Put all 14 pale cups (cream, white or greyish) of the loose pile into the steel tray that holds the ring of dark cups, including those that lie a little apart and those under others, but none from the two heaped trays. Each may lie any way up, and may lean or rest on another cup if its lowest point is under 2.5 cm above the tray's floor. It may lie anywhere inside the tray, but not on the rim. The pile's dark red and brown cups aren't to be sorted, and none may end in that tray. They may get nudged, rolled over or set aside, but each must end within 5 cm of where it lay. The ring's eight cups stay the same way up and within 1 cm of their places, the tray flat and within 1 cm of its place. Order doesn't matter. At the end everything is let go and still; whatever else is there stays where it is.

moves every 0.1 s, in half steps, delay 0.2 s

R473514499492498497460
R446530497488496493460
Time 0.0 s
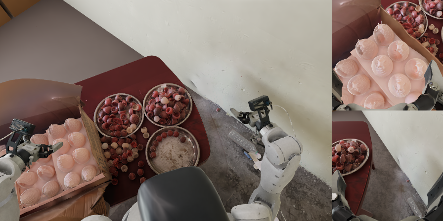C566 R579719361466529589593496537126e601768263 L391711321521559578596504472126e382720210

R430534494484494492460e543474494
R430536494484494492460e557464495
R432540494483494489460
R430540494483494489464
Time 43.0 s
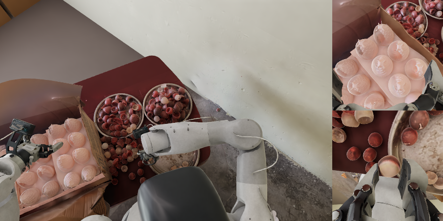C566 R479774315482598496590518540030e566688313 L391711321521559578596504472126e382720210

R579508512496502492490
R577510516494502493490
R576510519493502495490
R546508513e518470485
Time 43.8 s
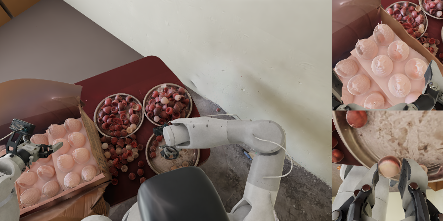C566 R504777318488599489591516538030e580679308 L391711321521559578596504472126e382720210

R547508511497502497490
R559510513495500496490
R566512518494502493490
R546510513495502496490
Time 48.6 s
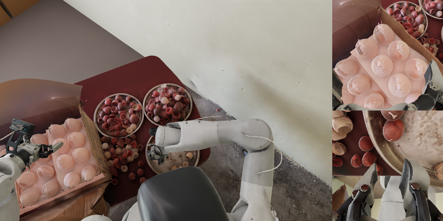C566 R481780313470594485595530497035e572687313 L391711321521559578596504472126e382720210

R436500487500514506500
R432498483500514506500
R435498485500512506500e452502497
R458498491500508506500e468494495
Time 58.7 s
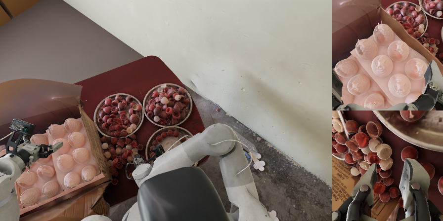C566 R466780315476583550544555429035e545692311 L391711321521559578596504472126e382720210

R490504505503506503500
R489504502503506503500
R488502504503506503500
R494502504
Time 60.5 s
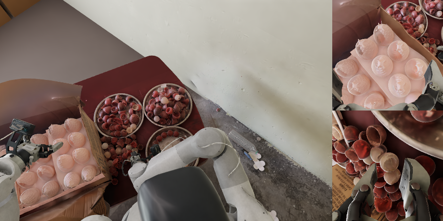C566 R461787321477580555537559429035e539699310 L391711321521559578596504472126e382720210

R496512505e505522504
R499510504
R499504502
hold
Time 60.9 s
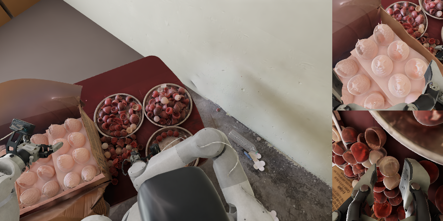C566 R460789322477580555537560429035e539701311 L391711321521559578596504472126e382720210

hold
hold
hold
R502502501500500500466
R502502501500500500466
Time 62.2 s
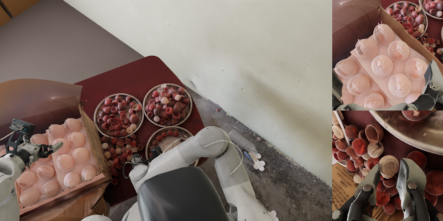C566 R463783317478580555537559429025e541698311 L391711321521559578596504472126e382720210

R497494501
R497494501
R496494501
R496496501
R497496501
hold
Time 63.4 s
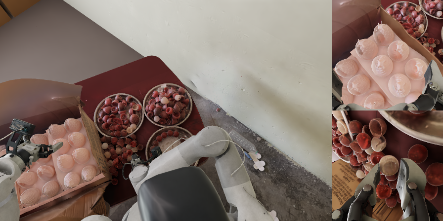C566 R463781316477580555537560429025e543697311 L391711321521559578596504472126e382720210

R550488493487488502490
R565498496481484499490e597482510
R567500503481486499490e598488506
R569502504482486498490
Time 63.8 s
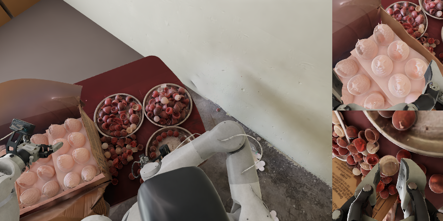C566 R473778314473585545543553427025e556693314 L391711321521559578596504472126e382720210

R574502502479484499490
R569502504481488499490
R569502504481488499490
R572502501479484499490e599516474
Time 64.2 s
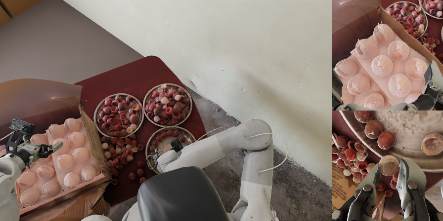C566 R487777315469590530552542426025e577691313 L391711321521559578596504472126e382720210

R569502504482488498490e589518473
R564504500481488499490
R564506500480486501490
R562508506483490500490
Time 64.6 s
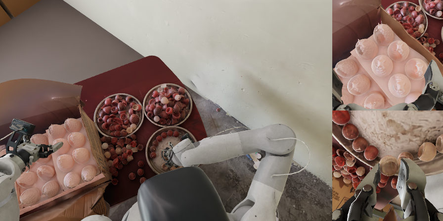C566 R500778315468594514560532427025e595693308 L391711321521559578596504472126e382720210

R538506506490494498490
R515518501492496499490
R503528499494496500490
R501534496494498500490
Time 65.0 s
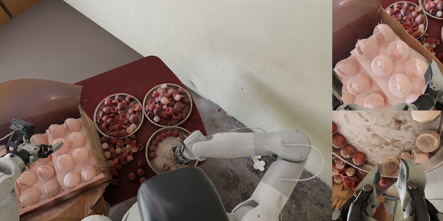C566 R510779316467594503566525429025e604695304 L391711321521559578596504472126e382720210

R499528496494498500490
R501524496494498498490
R501518496
R501516496496498499490
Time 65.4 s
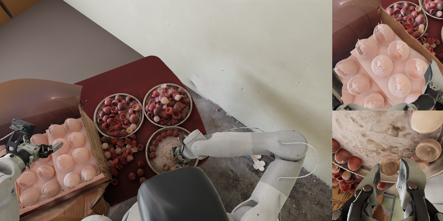C566 R510784316467594499567523430025e604698305 L391711321521559578596504472126e382720210

R501516496
R501516498496498501490
R499516496
R501512498
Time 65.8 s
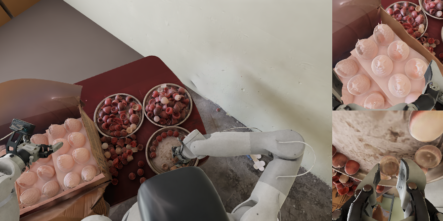C566 R510786316468595497568521430025e603699305 L391711321521559578596504472126e382720210

R501506496
R501504498
R501502498
R501502496
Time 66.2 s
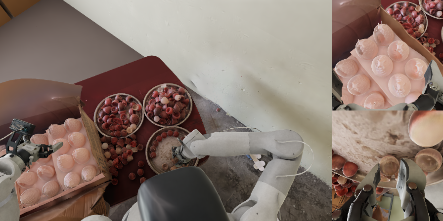C566 R510788316468594496569521430025e602700306 L391711321521559578596504472126e382720210

R501502496
hold
hold
hold
R500502500500500500514
R500500500500500500510
R500500500500500500508
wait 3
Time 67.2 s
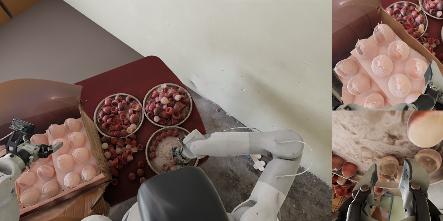C566 R510788315468594496569520430034e603700305 L391711321521559578596504472126e382720210

R506466500504494501500
R512430502508488503500
R481436506514480507500
R449464507520474509500
R435488497519470507500
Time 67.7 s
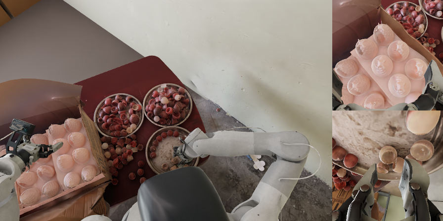C566 R510781316467594497572523435034e604697304 L391711321521559578596504472126e382720210

R433496497519468507500e452492525
R434498499518470509500e451492523
R435500502518470509500
R435500502521470508500
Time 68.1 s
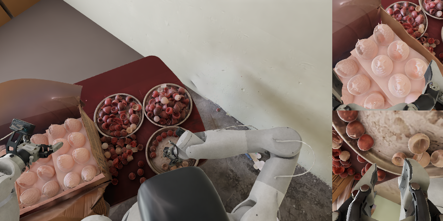C566 R498778316461592502582536456034e597696308 L391711321521559578596504472126e382720210

R434500499521470508500
R432498499518470509500
R432498501518472509500e448492515
R432498501518472509500e446488512
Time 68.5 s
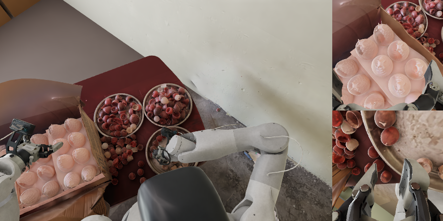C566 R485778316455589506587545481034e588696311 L391711321521559578596504472126e382720210

R438502501519470507500
R464502504511484504500
R468502501509486503500
R463502503511484504500
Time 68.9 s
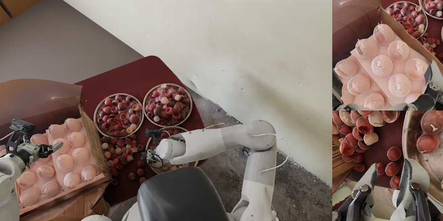C566 R472777316448585508586552504034e579695314 L391711321521559578596504472126e382720210

R461502501511484504500
R478502503508490503500
R482506502506490502500
R482510502506490502500
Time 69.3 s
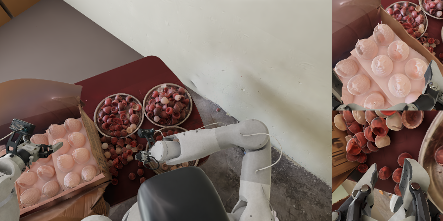C566 R465777316445583508583553517034e574695315 L391711321521559578596504472126e382720210

R482510502506492502500
R487508502506494502500
R489506502506494502500
R489508500504494501500
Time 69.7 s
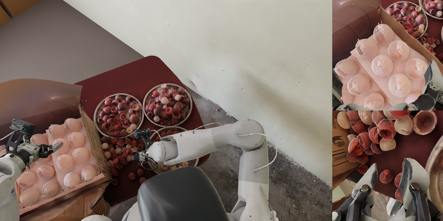C566 R462779316443582508581554524034e571696315 L391711321521559578596504472126e382720210

R489508502504494501500
R489506502504494501500
R493504502
hold
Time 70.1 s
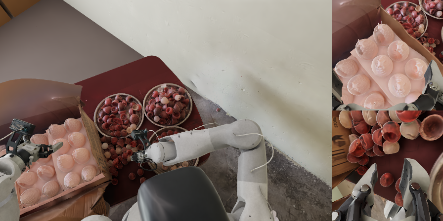C566 R460780316442581508579554530034e569696315 L391711321521559578596504472126e382720210

hold
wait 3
R490516503
R482526504
R482530504
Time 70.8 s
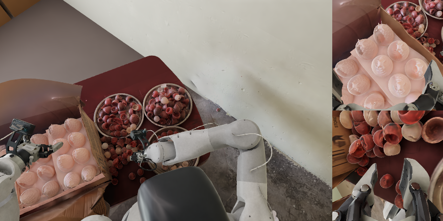C566 R459781317441581508578554531034e568697315 L391711321521559578596504472126e382720210

R484524503
R488520504
R493512502
R495510502
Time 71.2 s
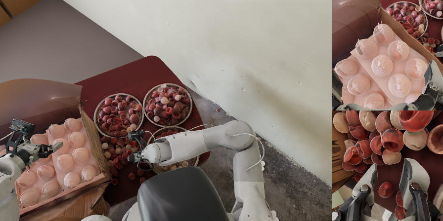C566 R455786317441581508578554531034e564700316 L391711321521559578596504472126e382720210

R493508502
R492510504
R492510504
R493510502
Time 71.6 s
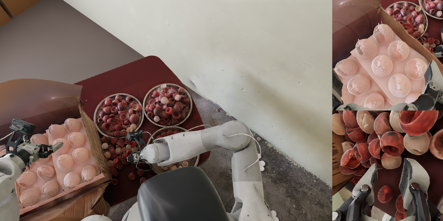C566 R454788317441581508578554531034e562701316 L391711321521559578596504472126e382720210

R496510501
R499508502
R502506501
R502504501
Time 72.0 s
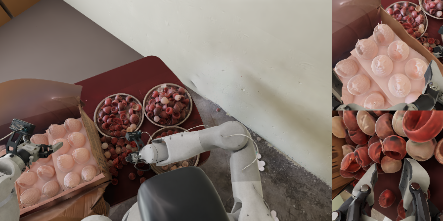C566 R452789318441580508578554531034e560702316 L391711321521559578596504472126e382720210

R502504501
R502504501
R502504501
R502504501
R504504501
R504504499
R503504499
R503504499
R504504501
R502504501
R503504499501500498466
R503504499501500498466
R503506497498500499476
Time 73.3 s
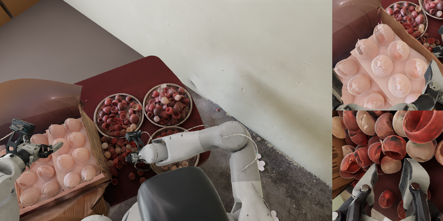C566 R452789318441580508578554531030e560702316 L391711321521559578596504472126e382720210

R503504497498500499476
R503504497498500499476
R528470493
R554436488
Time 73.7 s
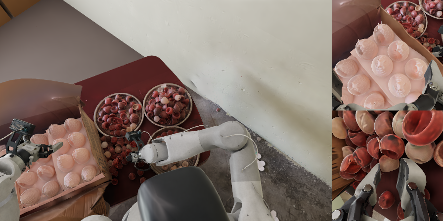C566 R452789318441580508578554531025e561702316 L391711321521559578596504472126e382720210

R533442497
R504470501
R496490501
R497492501
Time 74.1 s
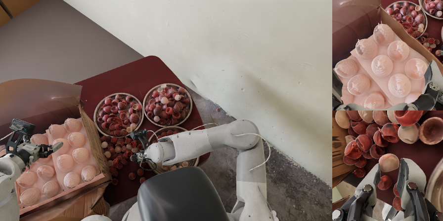C566 R459782317442581508579554530025e567697315 L391711321521559578596504472126e382720210

R497492503
R497492503
R497492503
R497496501
hold
